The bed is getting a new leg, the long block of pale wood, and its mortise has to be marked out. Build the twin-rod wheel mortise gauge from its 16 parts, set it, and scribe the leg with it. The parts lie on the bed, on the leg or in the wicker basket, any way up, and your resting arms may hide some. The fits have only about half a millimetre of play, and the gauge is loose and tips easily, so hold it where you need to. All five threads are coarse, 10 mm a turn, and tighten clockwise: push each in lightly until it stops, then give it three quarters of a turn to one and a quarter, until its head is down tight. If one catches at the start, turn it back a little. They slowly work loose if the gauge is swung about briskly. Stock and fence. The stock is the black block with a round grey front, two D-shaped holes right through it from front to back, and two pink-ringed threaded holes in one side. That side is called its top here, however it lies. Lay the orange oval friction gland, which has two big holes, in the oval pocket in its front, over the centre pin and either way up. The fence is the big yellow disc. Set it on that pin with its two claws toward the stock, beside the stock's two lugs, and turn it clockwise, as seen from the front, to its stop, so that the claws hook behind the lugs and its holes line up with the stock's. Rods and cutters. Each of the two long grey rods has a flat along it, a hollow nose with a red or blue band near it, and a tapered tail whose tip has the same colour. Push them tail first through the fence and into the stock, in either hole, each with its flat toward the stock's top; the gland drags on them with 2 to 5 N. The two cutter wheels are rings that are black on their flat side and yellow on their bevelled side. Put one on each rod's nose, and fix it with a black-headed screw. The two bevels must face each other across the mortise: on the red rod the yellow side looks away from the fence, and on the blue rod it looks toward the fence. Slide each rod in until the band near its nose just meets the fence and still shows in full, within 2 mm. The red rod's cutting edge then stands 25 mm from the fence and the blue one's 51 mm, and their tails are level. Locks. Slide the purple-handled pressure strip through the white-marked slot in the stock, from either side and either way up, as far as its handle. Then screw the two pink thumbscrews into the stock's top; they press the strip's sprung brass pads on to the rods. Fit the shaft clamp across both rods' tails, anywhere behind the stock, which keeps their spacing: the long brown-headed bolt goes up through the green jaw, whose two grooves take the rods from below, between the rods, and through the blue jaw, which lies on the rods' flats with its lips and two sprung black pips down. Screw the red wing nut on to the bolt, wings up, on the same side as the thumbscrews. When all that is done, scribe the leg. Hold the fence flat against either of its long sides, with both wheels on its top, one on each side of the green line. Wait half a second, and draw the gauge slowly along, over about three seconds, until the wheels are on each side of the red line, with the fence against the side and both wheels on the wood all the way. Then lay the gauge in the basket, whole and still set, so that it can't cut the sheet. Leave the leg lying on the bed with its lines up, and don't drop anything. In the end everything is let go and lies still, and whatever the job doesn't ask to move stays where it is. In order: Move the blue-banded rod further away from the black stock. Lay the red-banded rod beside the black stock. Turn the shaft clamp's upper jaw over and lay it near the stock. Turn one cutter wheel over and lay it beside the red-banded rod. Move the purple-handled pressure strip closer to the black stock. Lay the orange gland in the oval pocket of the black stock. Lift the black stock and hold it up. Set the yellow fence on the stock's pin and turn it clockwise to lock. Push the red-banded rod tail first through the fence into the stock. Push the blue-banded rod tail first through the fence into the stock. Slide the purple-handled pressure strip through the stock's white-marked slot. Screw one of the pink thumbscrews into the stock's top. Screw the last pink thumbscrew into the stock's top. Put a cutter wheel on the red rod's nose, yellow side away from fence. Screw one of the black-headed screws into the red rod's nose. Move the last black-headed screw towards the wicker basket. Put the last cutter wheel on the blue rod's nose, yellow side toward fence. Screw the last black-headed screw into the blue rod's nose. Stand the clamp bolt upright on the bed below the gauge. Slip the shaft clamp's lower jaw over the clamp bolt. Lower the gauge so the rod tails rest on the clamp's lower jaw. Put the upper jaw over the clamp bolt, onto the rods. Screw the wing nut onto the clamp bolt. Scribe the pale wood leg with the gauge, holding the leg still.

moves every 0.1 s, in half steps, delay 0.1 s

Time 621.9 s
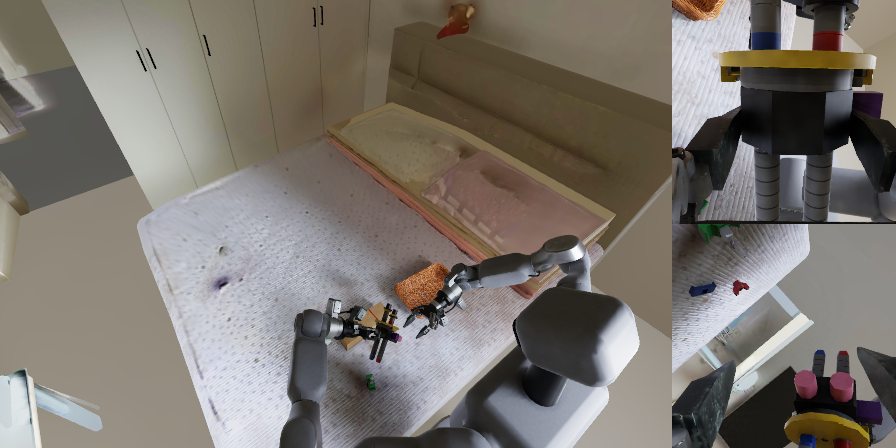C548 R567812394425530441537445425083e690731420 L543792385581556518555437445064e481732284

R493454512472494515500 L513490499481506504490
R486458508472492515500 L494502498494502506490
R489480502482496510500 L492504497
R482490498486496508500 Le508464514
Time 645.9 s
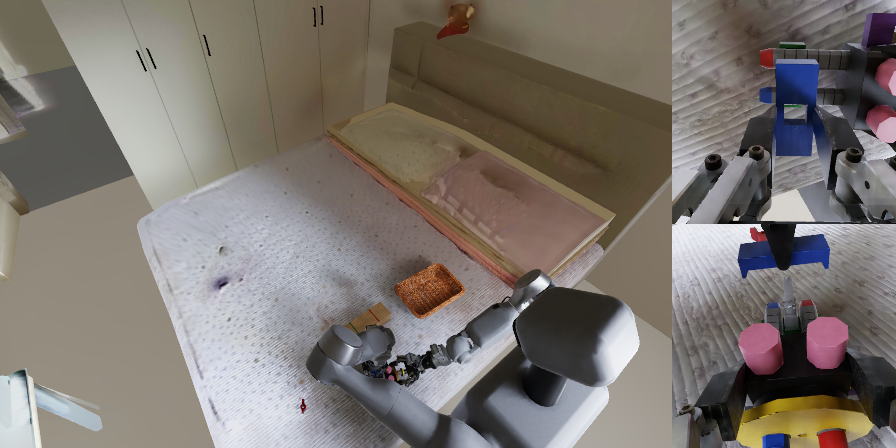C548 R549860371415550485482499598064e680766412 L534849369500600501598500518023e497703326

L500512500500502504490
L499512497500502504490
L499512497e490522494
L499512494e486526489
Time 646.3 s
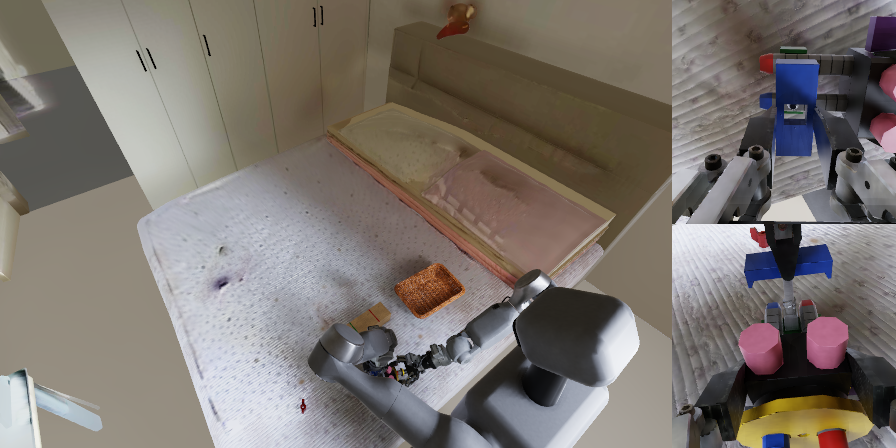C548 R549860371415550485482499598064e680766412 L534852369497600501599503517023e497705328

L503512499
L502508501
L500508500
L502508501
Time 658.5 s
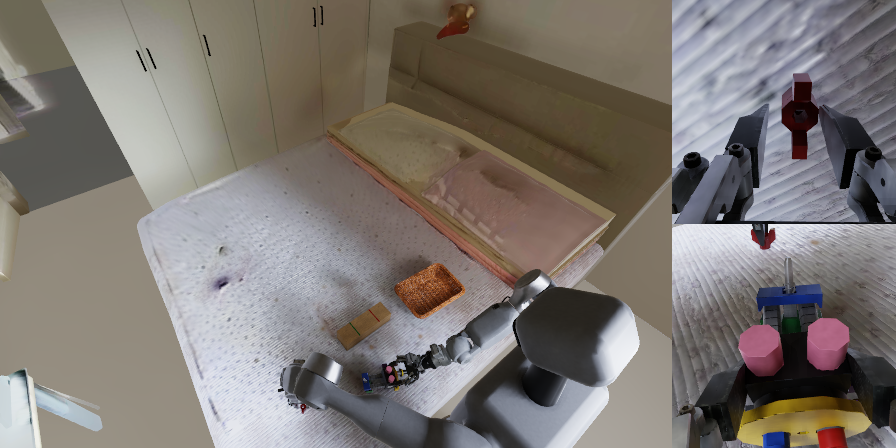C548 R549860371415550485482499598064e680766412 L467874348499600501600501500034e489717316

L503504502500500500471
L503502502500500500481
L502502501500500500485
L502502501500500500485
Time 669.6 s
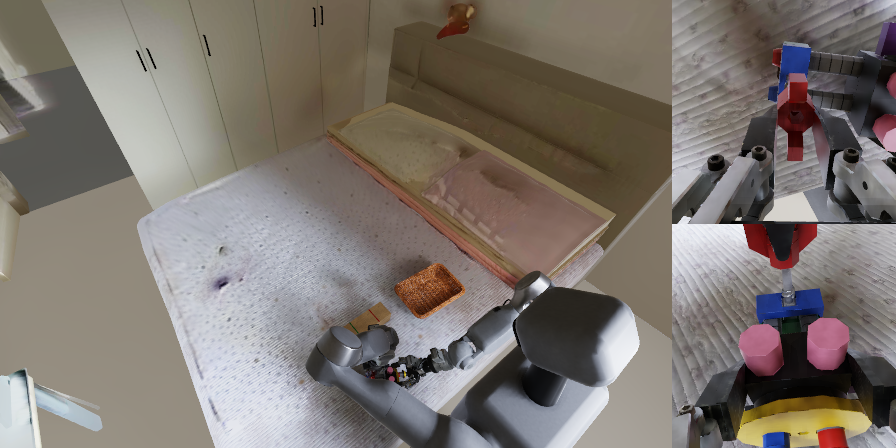C548 R550860371417555493491499600064e680768411 L533849369495600501598505518022e496705326

L499508502
L500510500
L500508500e493514496
L500508500e493514493
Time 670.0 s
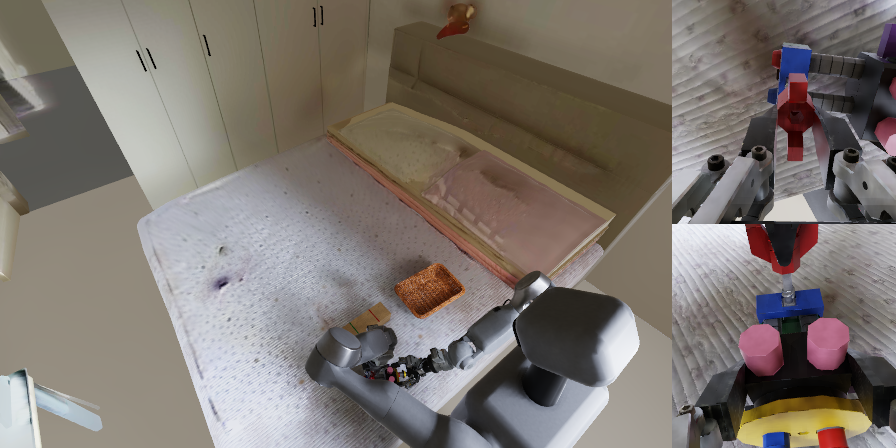C548 R550860371417555493491499600064e680768411 L533850369496600501598504518022e496706326

L502508501
L500506500
L500506500
L500508500
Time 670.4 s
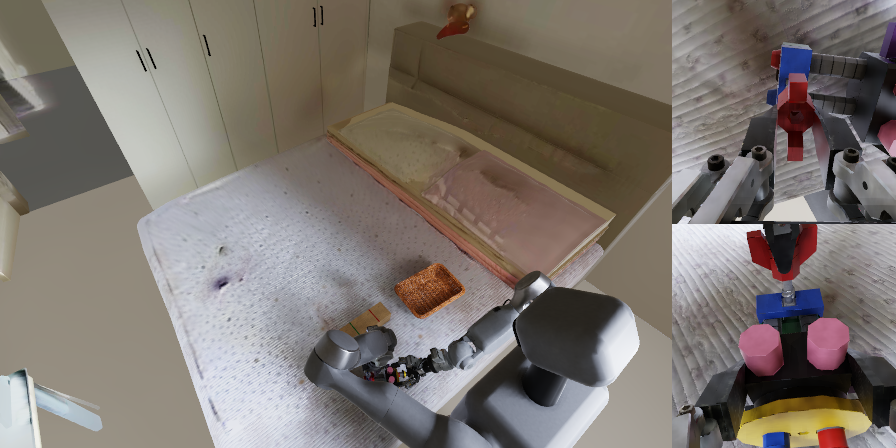C548 R550860371417555493491499600064e680768411 L533852369496600501598504518022e495709325

L500512500
L500512500
L501512498
L501512498
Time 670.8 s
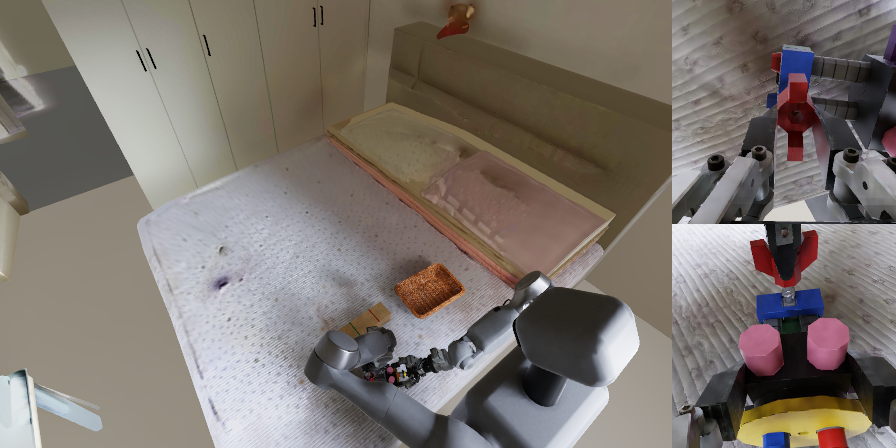C548 R550860371417555493491499600064e680768411 L533853369496600501598504519022e495710325

L500500500
L500500500
hold
hold
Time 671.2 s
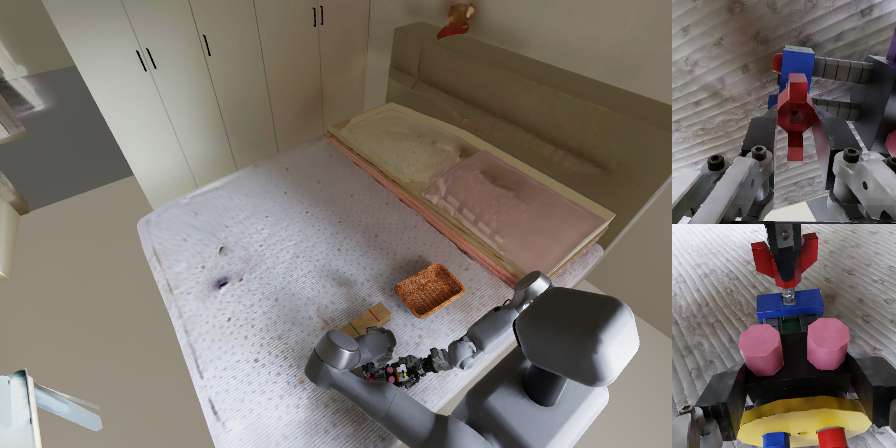C548 R550860371417555493491499600064e680768411 L533854369496600501598504519022e495710326

hold
hold
hold
hold
hold
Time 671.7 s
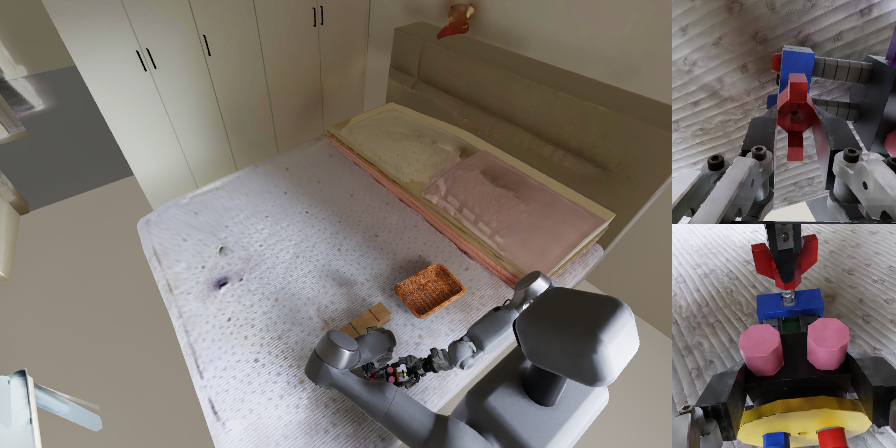C548 R550860371417555493491499600064e680768411 L533854369496600501598504518022e495711326

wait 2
L501500498
hold
L503502499
hold
L500504500
L500504500
L498504499
L498504499
L499504497
L501504498
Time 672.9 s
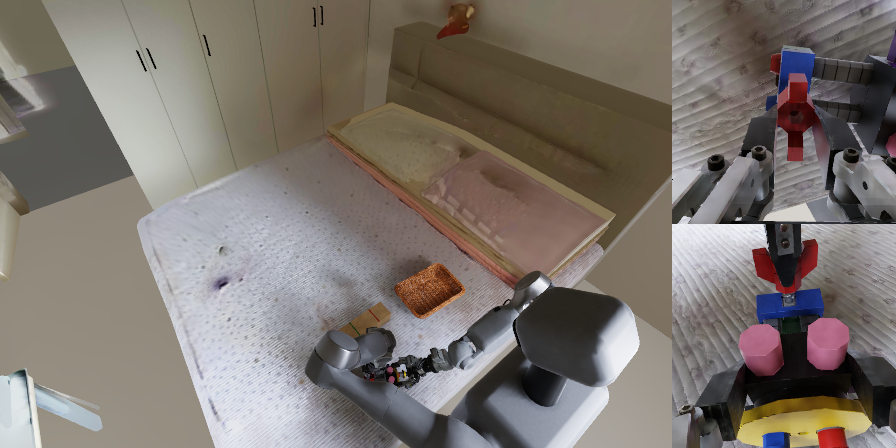C548 R550860371417555493491499600064e680768411 L533855369496600501598504518022e495711326

hold
L500504500
L500504500e496510495
L500504500e494510494
L502502501
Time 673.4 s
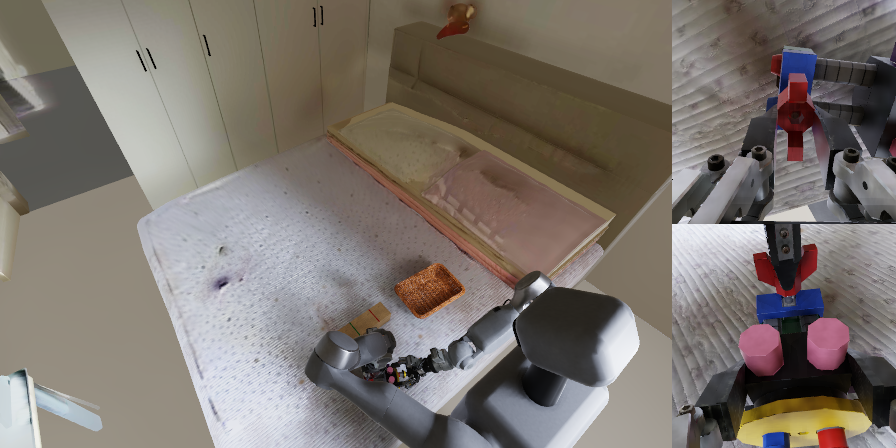C548 R550860371417555493491499600064e680768411 L533856369496600501598504518022e495712326

L500502500
L500502500
L501502498
L501502498
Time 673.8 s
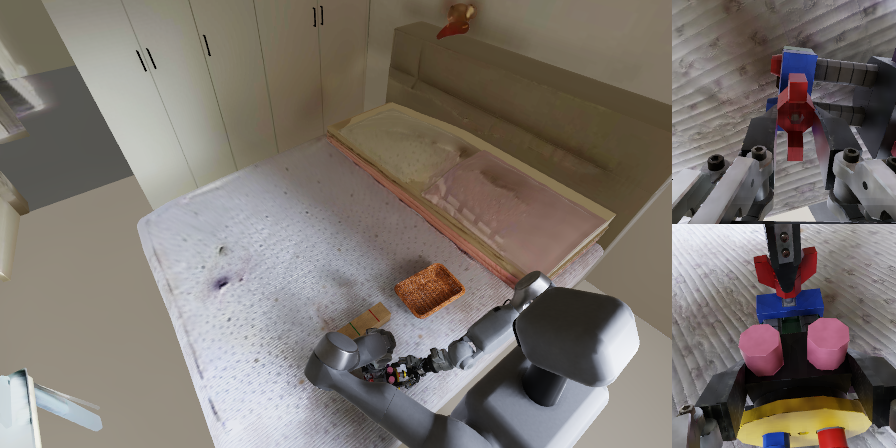C548 R550860371417555493491499600064e680768411 L533857369496600501598504518022e495713326

L503504499
L503504499
L500504500
hold
hold
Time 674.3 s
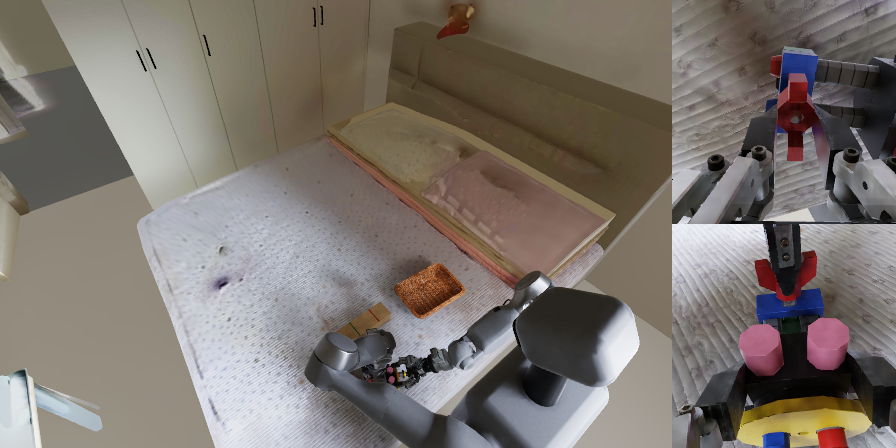C548 R550860371417555493491499600064e680768411 L533857369496600501598504518022e495714326

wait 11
R501500498499500502490
R501496498
R501494498
R499492497501500503490
R494492498
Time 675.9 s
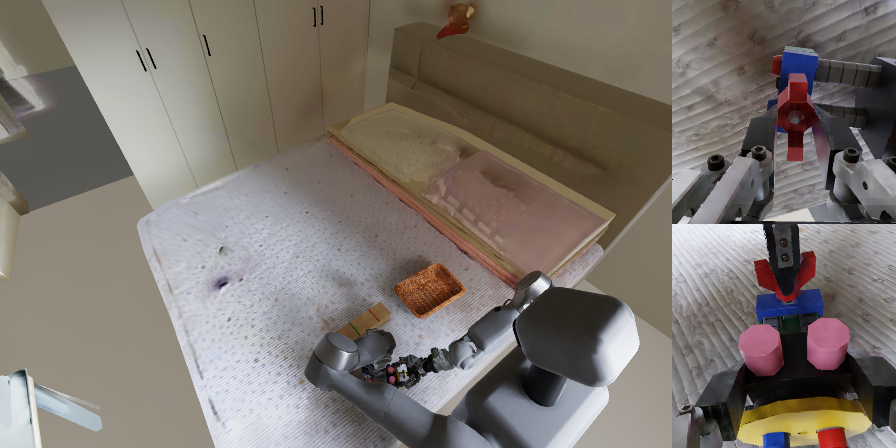C548 R551860371417555493491499600064e680767411 L533858369496600501598504518022e495714326

R490494496
R488494497
R485494498
R489494498
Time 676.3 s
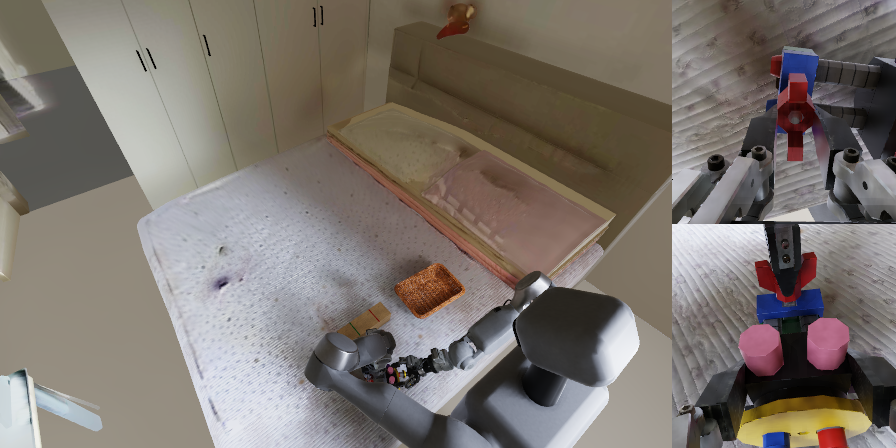C548 R550860370416554493491499600064e680768411 L533858369496600501598504518022e495714326

R491496499
R494498498
R494498498
R494498498
R494498498
R496498500
R496498500
R496498500
R496498500
R496498500
R496498500
R496498500
R496498500
R496498500 L498500499501500498490
R496498500 L497502498502500494490
R496498500 L497502498500534496490
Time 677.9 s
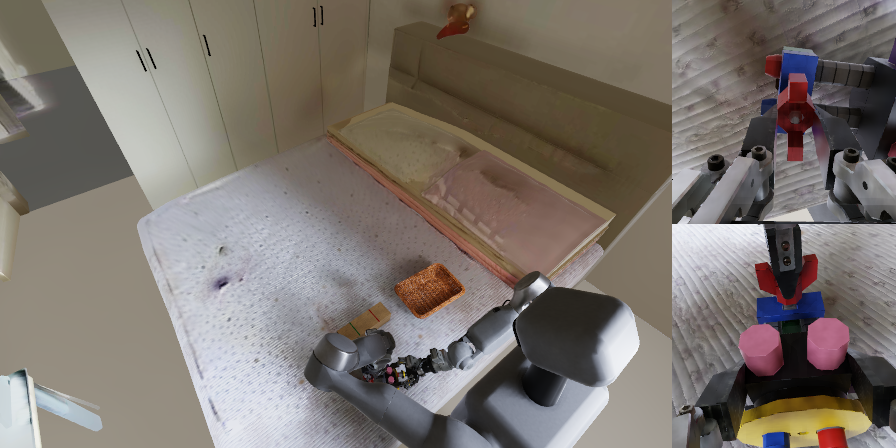C548 R549860370416554493491499600064e680768411 L533858369497600501598503518022e495714326

R496498500 L495502497497568501490
R496498500 L495502497496578502490
L495502497497578501490
L495504497496578502490e537464542
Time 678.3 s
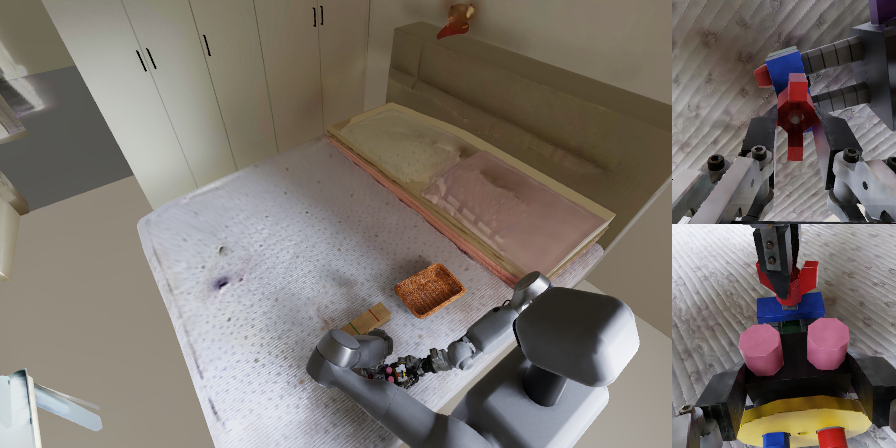C548 R549860370416554493491499600064e679768411 L533858369499600502595502470022e497711328

L495504497496578502490e546462548
L492502497496578502490
L492502497494578501490
L492502497496578502490
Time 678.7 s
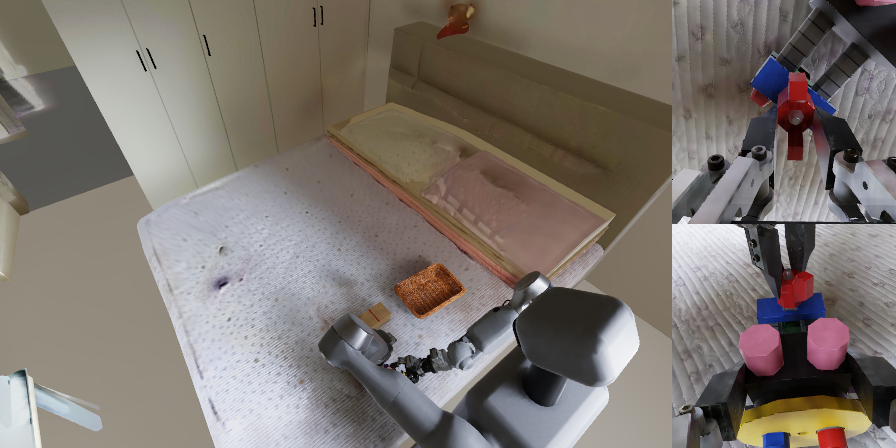C548 R549860371416554493491499600064e679768411 L532858369499600501562501421022e504704336

L492502497496578502490e509498508
L493502496496578502490e495506497
L500502500497576501490
L500502500496578502490
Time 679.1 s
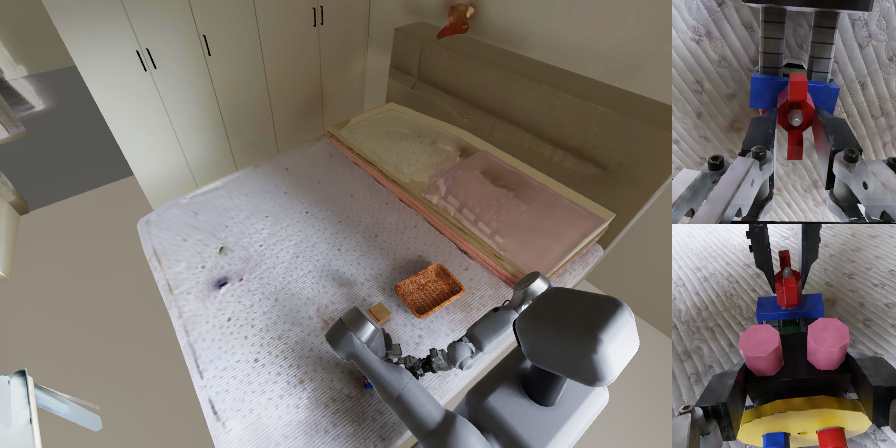C548 R549860371416554493491499600064e679768411 L532858369498600500506500400022e508702339

L497502498496578502490e498504499
L495502497496578502490e479514484
L501502498497574501490
L506502499497578501490
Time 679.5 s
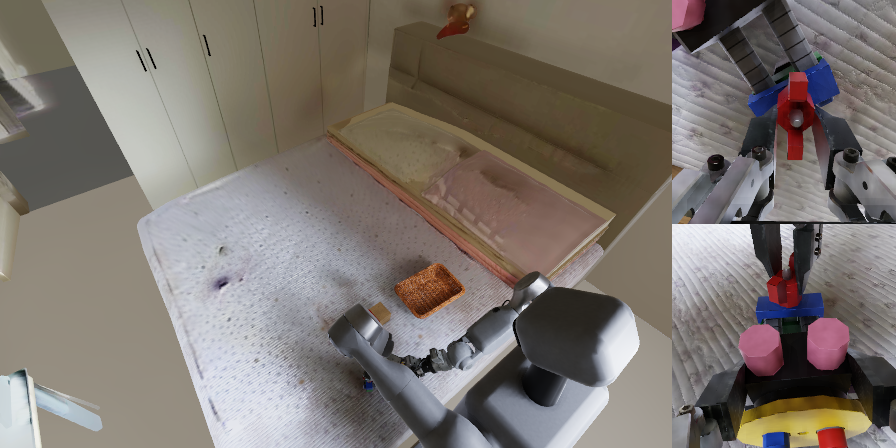C548 R549860371416554493491499600064e679768411 L531859370496600500449498414022e509702340

L501502498497580501490e492506495
L499502497496578502490e472516480
L504502498497574501490
L504502498497576501490
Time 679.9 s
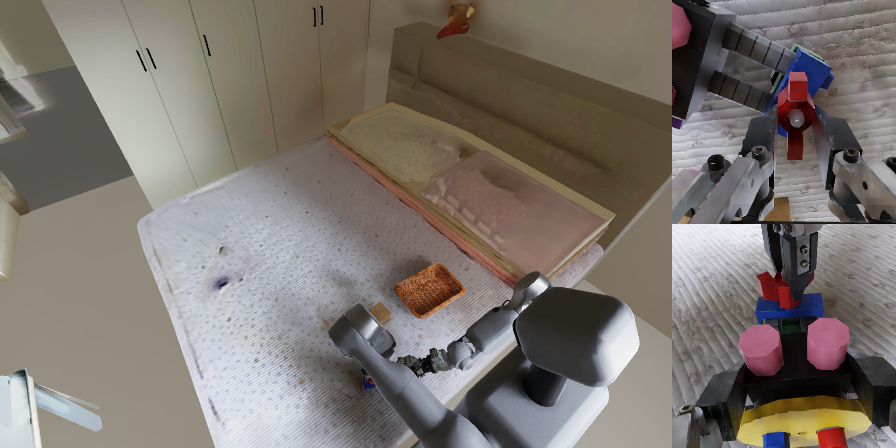C548 R549860371416554493491499600064e679768411 L531859370495600501409496459022e509702340

L499502497496578502490e482512487
L499502497496578502490e465522473
L504504498497576498490
L506502499496578500490
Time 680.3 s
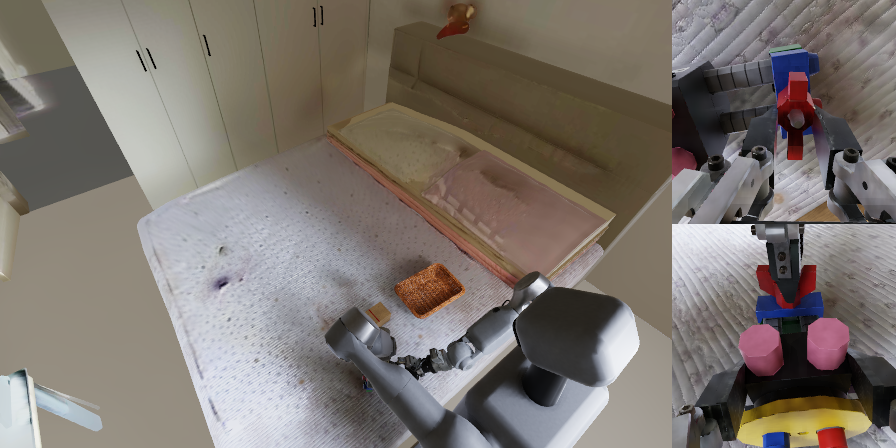C548 R549860370416554493491499600064e679768411 L531859370495600501402495518022e507703339

L499502497497576501490e489506491
L499502497497578501490e481510485
L502502497497576501490
L504502498497576501490
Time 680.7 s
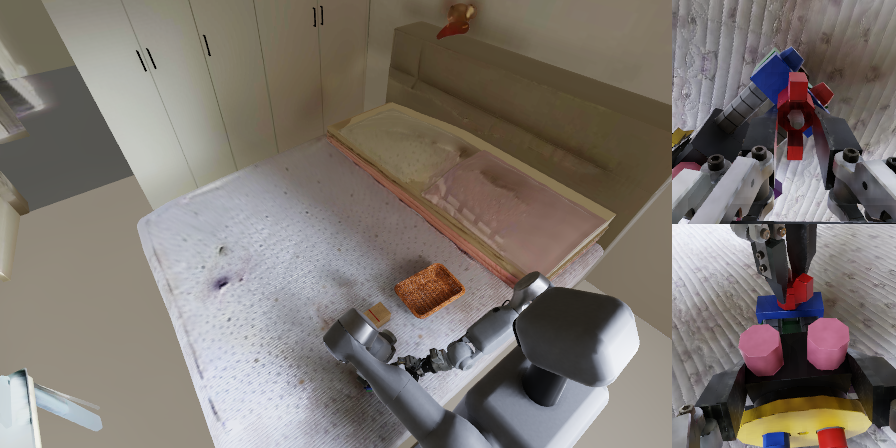C548 R549860370416554493491499600064e679768411 L532859370496600502429496570022e507703338

L500502496497578501490e512492507
L499502497497580501490e502498501
L501502498497576501490
L499502497497578501490
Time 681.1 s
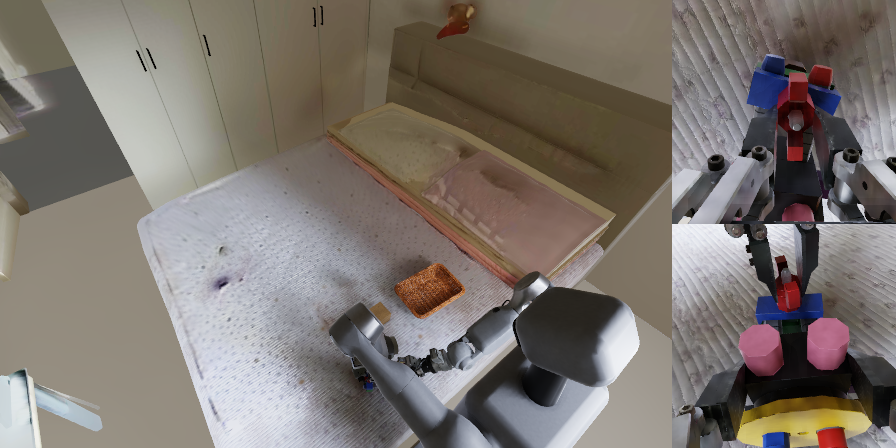C548 R549860370416554493491499600064e679768411 L532860370496600502481497598022e510701341

L499502497497578501490e515494510
L499502497497558501490e492504495
L501502498498538499490
L500500500500500500490
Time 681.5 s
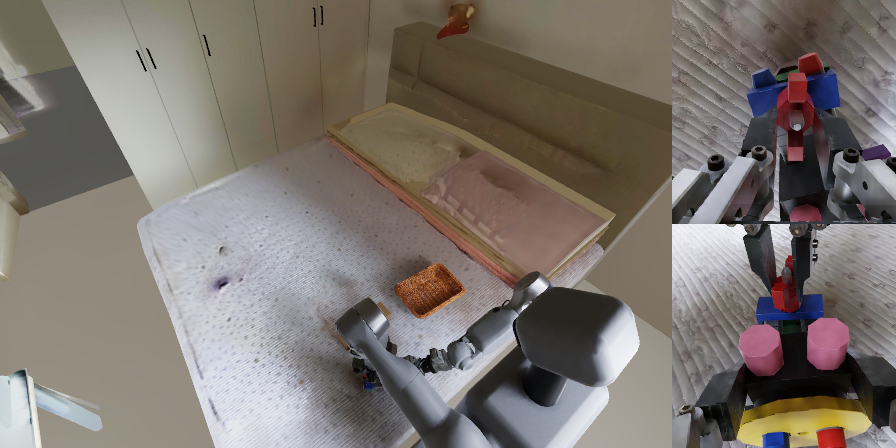C548 R549860370416554493491499600064e679768411 L532860370497600502527499596022e514699343

L500500500500500500490
L502500501500510500490
hold
hold
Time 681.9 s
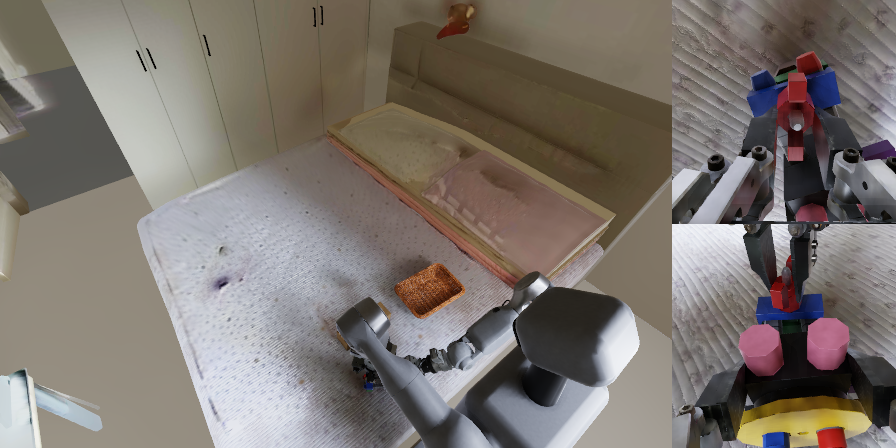C548 R549860370416554493491499600064e679768411 L532860370497600502532499595022e514699344

hold
hold
L500500500500500500514
L500500500501500498512
L500500500501500498509
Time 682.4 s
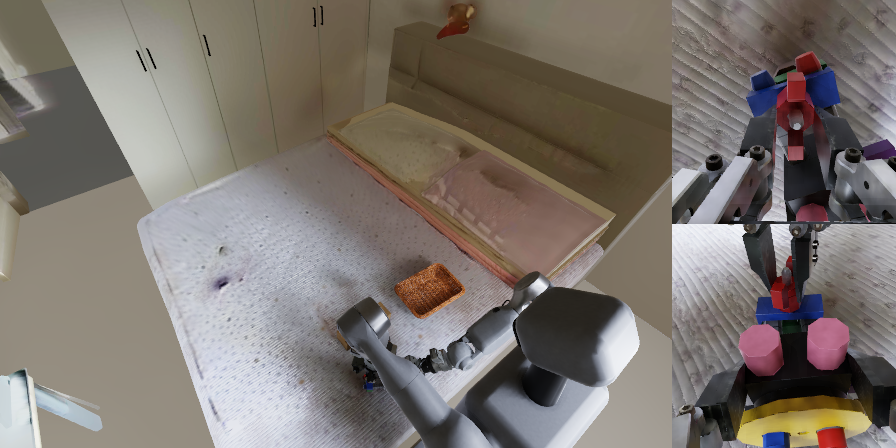C548 R549860370416554493491499600064e679768411 L533860370497600502533499594027e514699344

L498502496
L498502496
hold
hold
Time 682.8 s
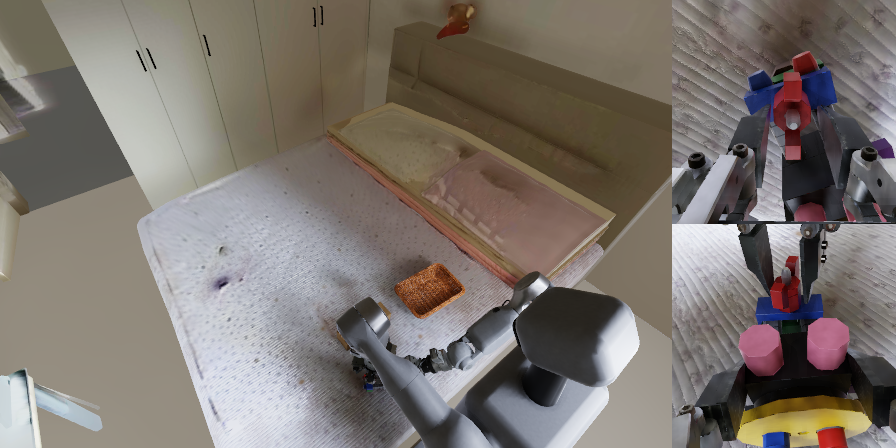C548 R549860370416554493491499600064e679768411 L532860370497600503533499594032e514699343

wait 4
L500472500
L503444499
L495428504e470452450
L492428502e462458440
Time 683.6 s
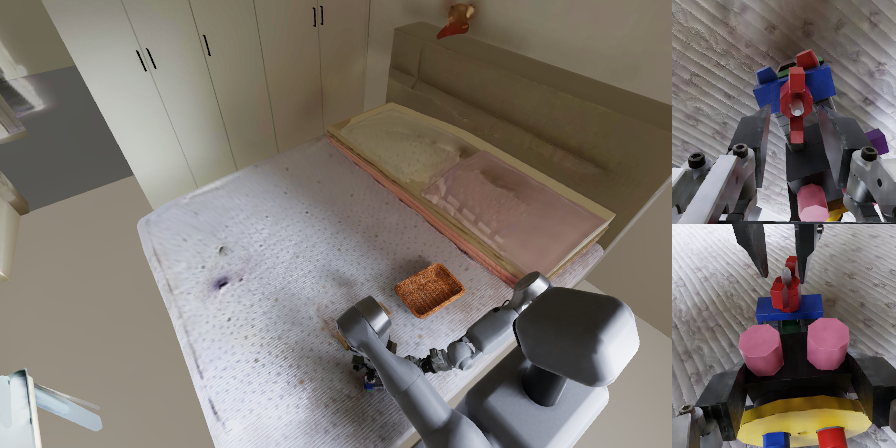C548 R549860370416554493491499600064e679768411 L532855369497600502533499594032e514695342

L468448506503488492540
L448466507502480485540
L443480504502480489540
R500486500 L449488513501482491526
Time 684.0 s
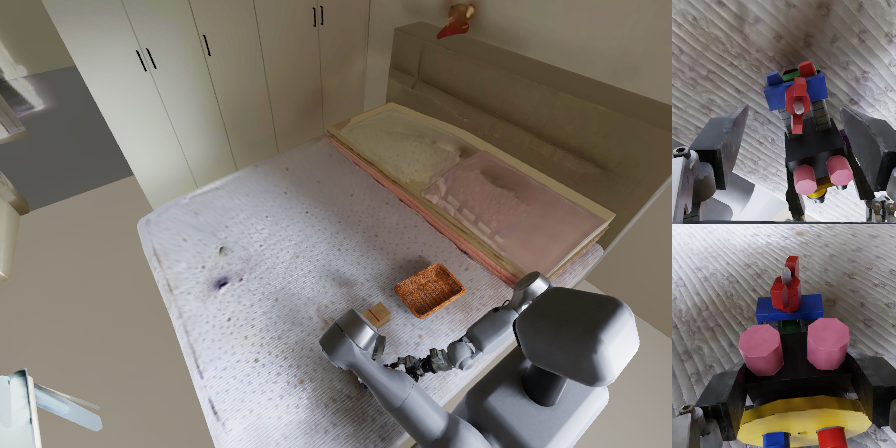C548 R549860370416554493491499600064e680768411 L525844369504600503524496597067e504689328

R500472500 L454492516501482487515
R498456506 L442496520503478488506e467518463
R491446514 L446498518501478487500
R487444539502508504490 L457500520503482488500
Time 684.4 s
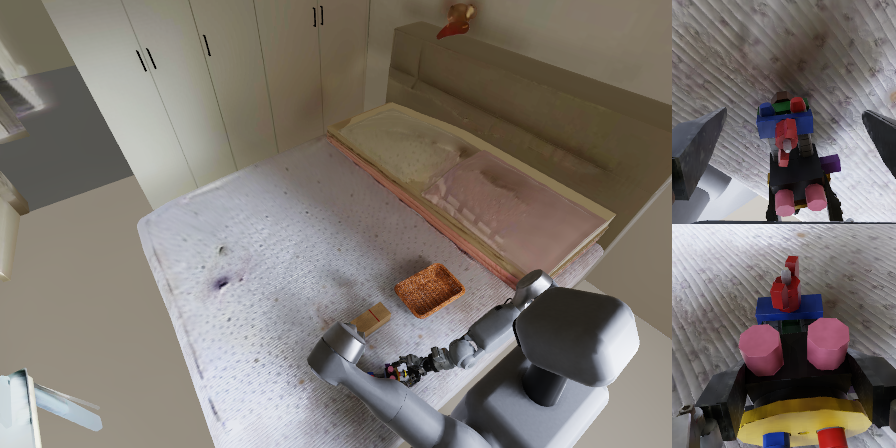C548 R550856370417555493491499600064e681766412 L516842372513599505510494599087e498691321

R485442557505518508490 L462500523502482489500
R486450555505518508490 L470502517500486493500
R483454549502518508490 L474502522502488494500
R479452555502520508490e513506491 L481502523502486489500
